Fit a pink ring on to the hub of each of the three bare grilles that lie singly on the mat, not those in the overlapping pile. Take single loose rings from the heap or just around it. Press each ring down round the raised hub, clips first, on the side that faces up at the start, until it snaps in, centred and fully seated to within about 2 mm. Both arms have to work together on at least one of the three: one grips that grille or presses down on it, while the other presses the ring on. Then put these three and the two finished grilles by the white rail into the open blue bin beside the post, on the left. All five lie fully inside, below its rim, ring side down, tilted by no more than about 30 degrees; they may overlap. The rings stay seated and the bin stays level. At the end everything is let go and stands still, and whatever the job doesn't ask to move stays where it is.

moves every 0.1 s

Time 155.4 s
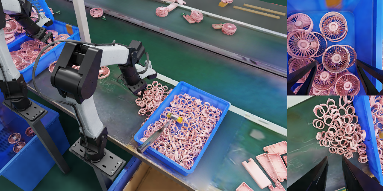C548 R497676411523597513555498417036 L369673504522592533586498449097

R501496506505523494500 L506448499
R501497505505524494500 L512449497
R502497504505521495500 L512455497
R501499504505523495500 L509466497
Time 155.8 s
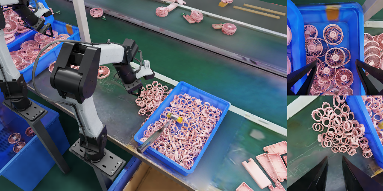C548 R495675412528595512542499409036 L371663506523591534586498448097

R500500504504526494500 L503478495
R497500504504529494500 L500485495
R497501504504530494500 L499485498
R498499504504532493500 L499485500502498501500
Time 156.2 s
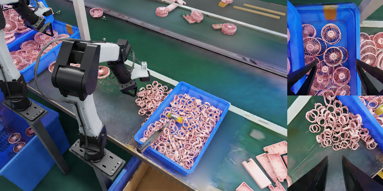C548 R492676413534594507519500402036 L373661504523592532585496448097

R499497506505532493500 L498484501503498501500
R499498505505532492500 L498484501503498501500
R499499503504532492500 L498484501503498501500
R500502501504532492500 L499484502503498501500
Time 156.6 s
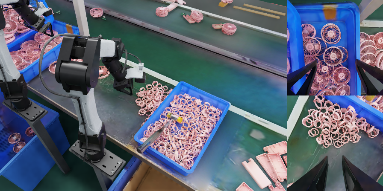C548 R489677415539592502496504400036 L373661504523592531585496448097

R501504501504532492500 L499484502503498501500
R506510499503527493500 L499484502503498501500
R510514498502521494500 L499484502503498501500
R512514497501515495500 L499484502503498501500
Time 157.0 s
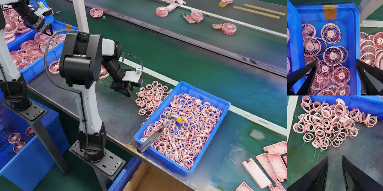C548 R488681415542591494471507405036 L373661504523592531586496448097

R511509499501510495500 L498485502503498501500
R511509498500506496500 L498488501503499501500
R512511496499505496500 L498494500
R512513495499504497500 L498499500
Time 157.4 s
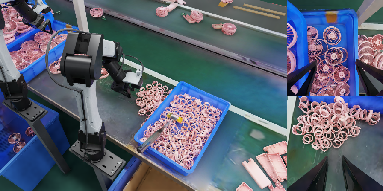C548 R489683416543590494467510406036 L372657505523591534586498449097

R513513495498504497500 L499500500
R513512496498503497500
R512512496498502497500
R511511496498502497500
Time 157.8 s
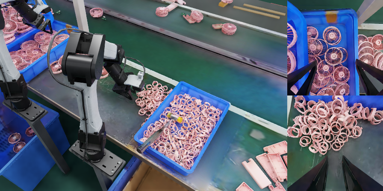C548 R490685415543590494465510407036 L372657505523591534586498449097

R510508496498502497500
R509505497498501497500
R509504496497501497500
R508504495497501497500
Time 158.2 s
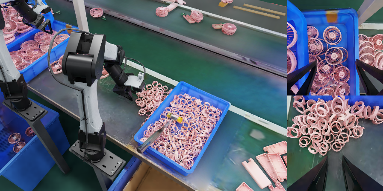C548 R491686416543590495465511407036 L372657505522591534586498449097

R508504495497501497500
R508504495497501497500
R508503495497501497500
R508503495497501497500
R508503495496501497500
R508503495496501497500
R508503495497501498500
R508503495497501498500
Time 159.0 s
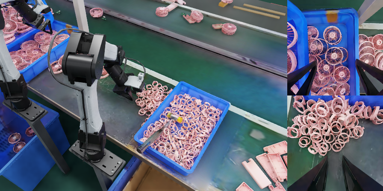C548 R491686415543590495465511407036 L372657505522591534586498449097

R508503495497502498500
R507503495497502498500
R507503496497502498500
R507503496497502498500
R507503496497502498500
R507503496497502498500
R507503496497501498500
R506502496497501498500
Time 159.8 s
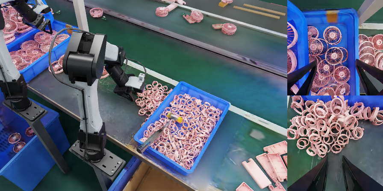C548 R492687415543590493465510407036 L372657505522591534586498449097

R505500498
R504499499
R503499499
R503499499
R503499499
R505501498498501499500
R506503497497502499500
R507504496497502499500
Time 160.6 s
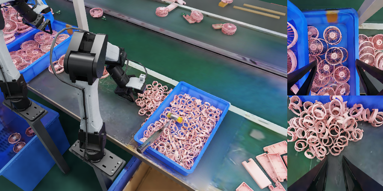C548 R493688414544589491464508407036 L372657505522591534586498449097

R507503497497502499500
R506501499
R504499501
R503498502
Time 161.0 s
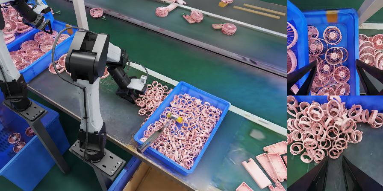C548 R494689413544589489463507408036 L372657505522591534586498449097

R503497502
R502498501
R502498501
R502498501
R502498501
R502498501
R502498501
R502498501
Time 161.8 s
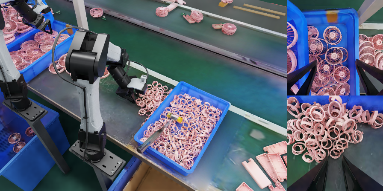C548 R494689413544589489463507408036 L372657505522591534586498449097

hold
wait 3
R501502499
R502503498499501500500
R503505498
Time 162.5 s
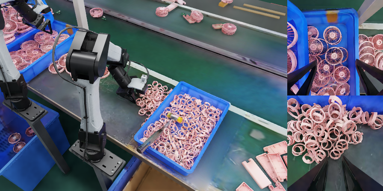C548 R495689413544589488462506408036 L372657505522591534586498449097

R503506498498502501500
R502504500
R501502501
hold
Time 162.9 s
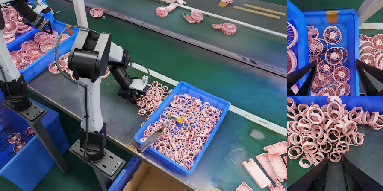C548 R496690413544589486461504408036 L372657505522591534586498449097

hold
hold
R499500500501500500481
R499500500501500500481
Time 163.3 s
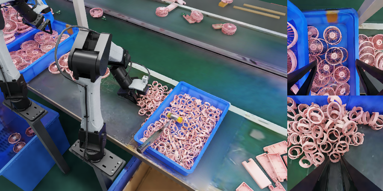C548 R496690413544589486461504408027 L372657505522591534586498449097

R499500500501500500489
R499500500501500500492
R499500500501500500492
R499500500501500500492
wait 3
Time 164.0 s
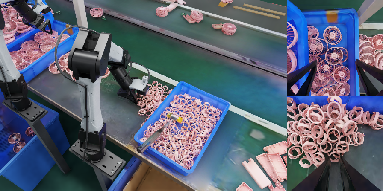C548 R496690413544589486461505408026 L372657505522591534586498449097

hold
hold
R500493502503500500490
R501486504505500499490
R501480507508500499490
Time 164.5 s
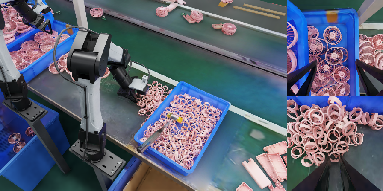C548 R496689413545589488461508408026 L372657505522591534586498449097

R502476509509500498490
R502475508509500498490
R501475507509500498490
R501483505506500499490
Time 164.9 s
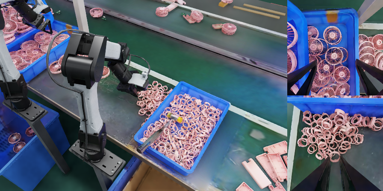C548 R496681416547588498461518410026 L372657505522591534586498449097

R500490503503500500490
R500497501
hold
hold
R490492510499496501490
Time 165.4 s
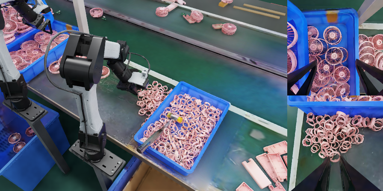C548 R496680416547588499461519410025 L372657505522591534586498449097

R480486520499493501490
R476482526499492501490
R474486528498486501490
R477494522494482502490
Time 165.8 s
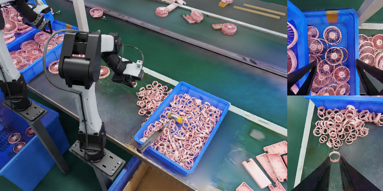C548 R491674423547588505469522408025 L372657505522591534586498449097

R479499517492478502490
R480500518492474502490
R480501520492472502490
R481501522493471503490
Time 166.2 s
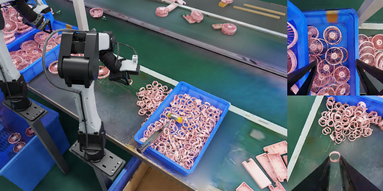C548 R485674427545589508492513401025 L372657505522591534586498449097

R481500525494471503490
R480500526495470503490
R479501526495470503490
R479501527495470503490
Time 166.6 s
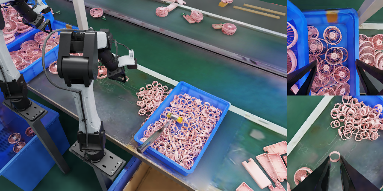C548 R481673430541590513514507401025 L372657505522591534586498449097

R479501527496470503490
R479500528496470503490
R478500527496469504490
R477500528496469504490
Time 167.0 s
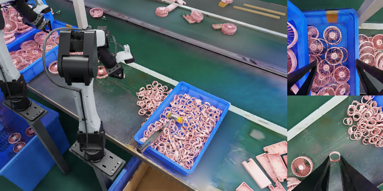C548 R476673436534592518542502409025 L372657505522591534586498449097

R477500528496469504490
R476501527496469503490
R476500527496469503490
R476501526496469503490
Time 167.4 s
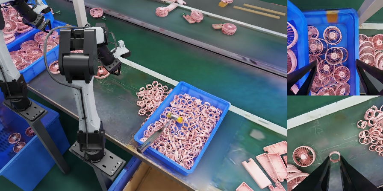C548 R471673441527594522565499424025 L372657505522591534586498449097

R476500526496469504490
R476501524496469504490
R475501523495469504490
R475501522495468504490
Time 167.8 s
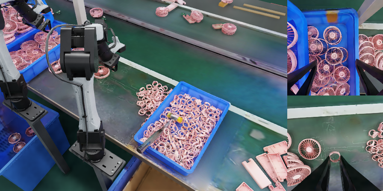C548 R466672447519595523583497444025 L372657505522591534586498449097

R474501522495468504490
R475502521495468504490
R474502520495469504490
R474502520494469504490
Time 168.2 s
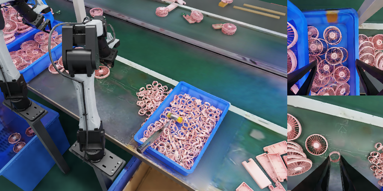C548 R462672452511597523595496468025 L372657505522591534586498449097

R473504519494469504490
R473505519494468504490
R472512517495470504490
R473516515495474504490
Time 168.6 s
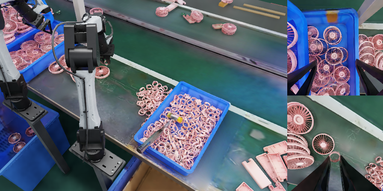C548 R457672457506598520600496491025 L372657505522591534586498449097

R475518512496478504490
R480513510497484504490
R484511508499489504490
R486510508500493504490
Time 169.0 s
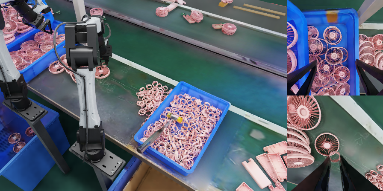C548 R453677459502599516600497507025 L372657505522591534586498449097

R486512508501494504490
R485514509501495504490
R485516509501495504490
R486518508500496503490
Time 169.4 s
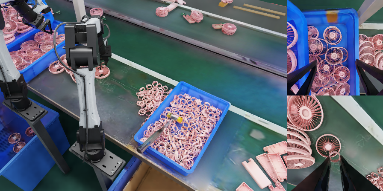C548 R452678460501599517600497509025 L372657505522591534586498449097

R487519506500496503490
R488516505499496503490
R489513505500497503490
R490511505500497503490
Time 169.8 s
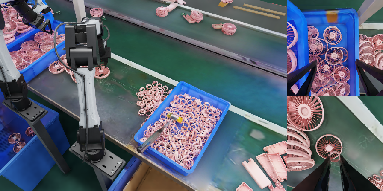C548 R451680460501599517600497509025 L372657505522591534586498449097

R490509505500497503490
R490509505500497503490
R491509504500497503490
R490509504500497503490
R490509504500497503490
R490509504500497503490
R491509504500497503490
R491509504500497503490
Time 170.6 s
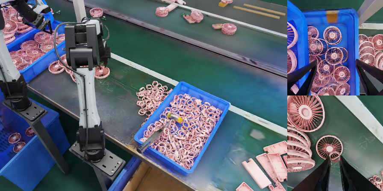C548 R451680461501599517600497509025 L372657505522591534586498449097

R492509504500497503490
R492508503500497503490
R493507502499498503490
R493507502499498503490
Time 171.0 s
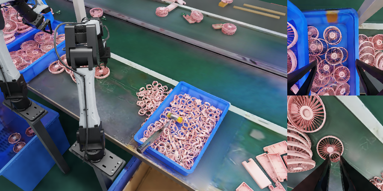C548 R451681461500598517599498510025 L372657505522591534586498449097

R493507502499498502490
R494507502499498502490
R494506502499498502490
R494505502500498502490
R494505502500498502490
R494505502500498502490
R494505502500498502490
R494505502500498502490
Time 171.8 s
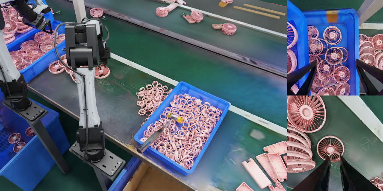C548 R450681461500599517599498510025 L372657505522591534586498449097

R495505502
R496504501
R498503500
hold
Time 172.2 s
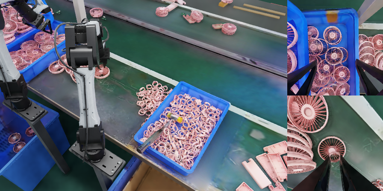C548 R449682461499599517599499512025 L372657505522591534586498449097

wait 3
R497503500
R494505500
R493506499501500501490
R494506499
R497506500
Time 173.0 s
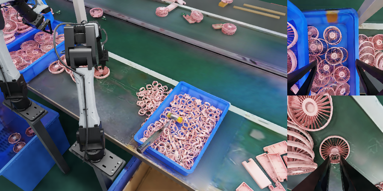C548 R447685460498599516599500513025 L372657505522591534586498449097

R499503503
R500502504
R500502502
R500500502
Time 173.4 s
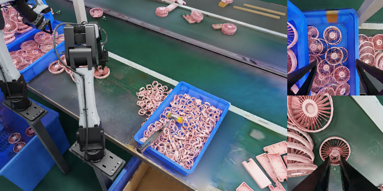C548 R447686461498598518599500514025 L372657505522591534586498449097

hold
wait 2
R500503501
R500506500
R500507500
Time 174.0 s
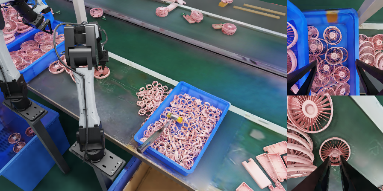C548 R447686461497598518599500513025 L372657505522591534586498449097

R500509500
R500509501
R500507501
R500507501
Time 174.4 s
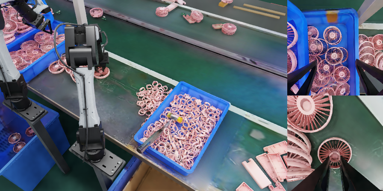C548 R447688461498598518599500513025 L372657505522591534586498449097

R500508501
R500509500
R500511501
R500512501
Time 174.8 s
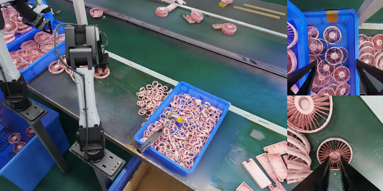C548 R447689461497598518599500513025 L372657505522591534586498449097

R500512500
R500515500
R500517500
R500500500500500500490
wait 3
R503499500 L510499494502496494500
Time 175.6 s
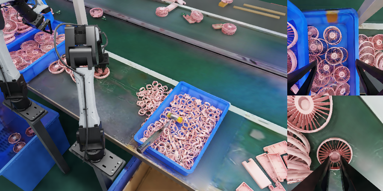C548 R447690461497598518599500513025 L372657505522591535586498450097

R506498499 L521497488504493489500
R509495499 L531496482505491484500
R512492499 L536492483506490481500
R510483500502500500490 L536491487507489480500
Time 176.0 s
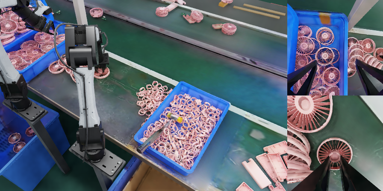C548 R447689461497598518599500513025 L379657498529587539589491455097

R510474502505500500490 L535493489507488479500
R512460505508501500490 L533494490505489479500
R513446507512501500490 L532493491504490478500
R511447507512501500490 L523493497504492483500
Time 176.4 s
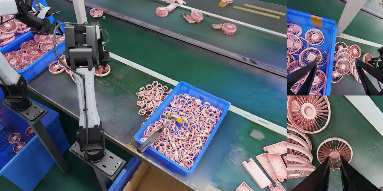C548 R448685462496598521599501513025 L390655493540579547590477463097

R508450502510503507490 L524494495503493482500
R506457495507505515490 L526494493502494480500
R506462490505507521490 L530495489501495478500
R505461489505509525490 L532493488501495476500
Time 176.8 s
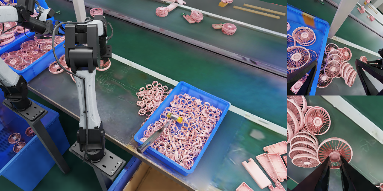C548 R450675461485595528599513509025 L398654488551569551586460468097

R502460490508511526490 L533491489501496476500
R498460492510511526490 L533490489500496475500
R498463495512513525490 L533489489499498475500
R499463500515514524490 L533489489498499476500
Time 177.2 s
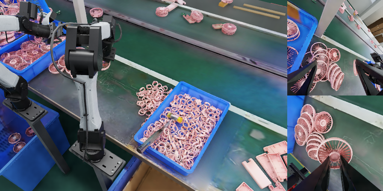C548 R451670456470589533595532499025 L407653483562559552577443472097

R501466503517516523490 L533489489497501476500
R503467504518517522490 L532488488496502476500
R504466507520517521490 L531489488496503476500
R505464510521517521490 L531489487495503477500
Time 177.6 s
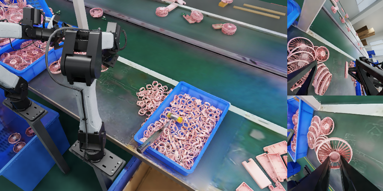C548 R451668452458577548583554486025 L418652477576546547561425475097

R506463511522517521490 L531489487495504477500
R507462511522516521490 L530489487495505477500
R508461510523514522490 L528490488494506478500
R508459510523513523490 L527493488492507479500
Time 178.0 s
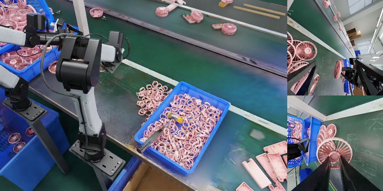C548 R453666450453562563568571480025 L427651472586532540543412479097

R507458507524511523490 L527495488491508480500
R506457505524509523490 L526496487491509481500
R504455502525507524490 L526496486491510482500
R503453500525505524490 L526495485491511482500
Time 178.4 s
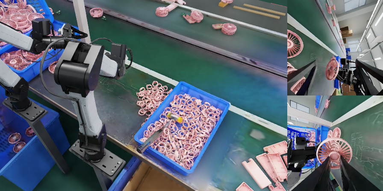C548 R453665448449542575546587482025 L435652468593521529526404487097

R500453495525501524490 L526495484491512483500
R498452491525498523490 L525495483491513484500
R497456488524496522490 L523494484491512485500
R496462487522495519490 L520494485493511487500
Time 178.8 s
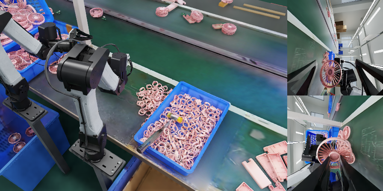C548 R452660444442518579523597494025 L444653463598511515511401497097

R496464488520494516490 L516494487494510489500
R498464493518496509490 L512494488497508491500
R501466497516498504490 L509494489499507493500
R503471499513499500490 L507494491500505495500
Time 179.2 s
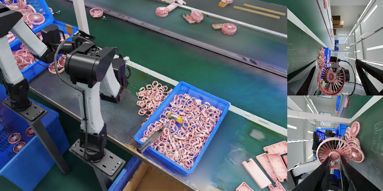C548 R450656441437504578511599504025 L448652460600504507504400502097

R504479500509500499490 L506496492500505497500
R505485500506501499490 L506499493500504498500
R505487501506502499490 L506501493500504498500
R506487501506502499490 L505501495500503498500
